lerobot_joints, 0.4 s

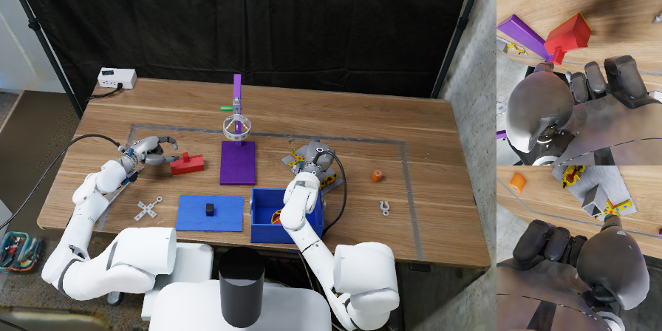R joints -56 -13 -34 -110 -96 -52 31, 571 -152 117, 53 10 -84, -73 56 -39, 56, tips 5 -128 241, 9 -198 245, 17 -136 140, 37 -141 133, 51 -143 120. L joints 59 47 5 -79 6 -23 -13, 557 307 102, 23 -73 -64, 96 29 0, 32, tips -38 143 238, -36 182 239, -8 145 143, 13 145 141, 30 153 122. Camera -339 -14 1292, 59 5 -81, 9 -100 1
{"right_j1.pos": -55.6, "right_j2.pos": -12.8, "right_j3.pos": -34.4, "right_j4.pos": -110.5, "right_j5.pos": -95.9, "right_j6.pos": -52.5, "right_j7.pos": 31.2, "right_grip.pos": 59, "right_thumb_x.pos": 5.4, "right_thumb_y.pos": -127.7, "right_thumb_z.pos": 241.3, "right_index_x.pos": 9.4, "right_index_y.pos": -198.3, "right_index_z.pos": 244.9, "right_middle_x.pos": 16.8, "right_middle_y.pos": -136.0, "right_middle_z.pos": 139.7, "right_ring_x.pos": 36.6, "right_ring_y.pos": -140.5, "right_ring_z.pos": 132.6, "right_little_x.pos": 51.0, "right_little_y.pos": -143.0, "right_little_z.pos": 119.8, "left_j1.pos": 58.6, "left_j2.pos": 47.0, "left_j3.pos": 5.2, "left_j4.pos": -79.2, "left_j5.pos": 6.3, "left_j6.pos": -23.2, "left_j7.pos": -13.0, "left_grip.pos": 33, "left_thumb_x.pos": -37.8, "left_thumb_y.pos": 142.7, "left_thumb_z.pos": 237.7, "left_index_x.pos": -35.6, "left_index_y.pos": 182.2, "left_index_z.pos": 238.7, "left_middle_x.pos": -7.9, "left_middle_y.pos": 144.7, "left_middle_z.pos": 142.7, "left_ring_x.pos": 12.5, "left_ring_y.pos": 144.7, "left_ring_z.pos": 140.7, "left_little_x.pos": 29.7, "left_little_y.pos": 152.7, "left_little_z.pos": 122.1}

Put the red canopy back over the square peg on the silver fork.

{"right_j1.pos": -49.9, "right_j2.pos": -9.8, "right_j3.pos": -30.2, "right_j4.pos": -106.8, "right_j5.pos": -95.7, "right_j6.pos": -53.6, "right_j7.pos": 44.7, "right_grip.pos": 61, "right_thumb_x.pos": 5.7, "right_thumb_y.pos": -128.4, "right_thumb_z.pos": 241.2, "right_index_x.pos": 9.4, "right_index_y.pos": -198.3, "right_index_z.pos": 244.9, "right_middle_x.pos": 16.8, "right_middle_y.pos": -136.0, "right_middle_z.pos": 139.6, "right_ring_x.pos": 36.6, "right_ring_y.pos": -140.5, "right_ring_z.pos": 132.6, "right_little_x.pos": 51.0, "right_little_y.pos": -143.0, "right_little_z.pos": 119.8, "left_j1.pos": 58.6, "left_j2.pos": 47.0, "left_j3.pos": 5.2, "left_j4.pos": -79.2, "left_j5.pos": 6.3, "left_j6.pos": -23.2, "left_j7.pos": -13.0, "left_grip.pos": 36, "left_thumb_x.pos": -37.7, "left_thumb_y.pos": 142.8, "left_thumb_z.pos": 237.7, "left_index_x.pos": -35.5, "left_index_y.pos": 182.0, "left_index_z.pos": 238.6, "left_middle_x.pos": -7.9, "left_middle_y.pos": 144.7, "left_middle_z.pos": 142.7, "left_ring_x.pos": 12.6, "left_ring_y.pos": 144.7, "left_ring_z.pos": 140.8, "left_little_x.pos": 29.7, "left_little_y.pos": 152.7, "left_little_z.pos": 122.1}
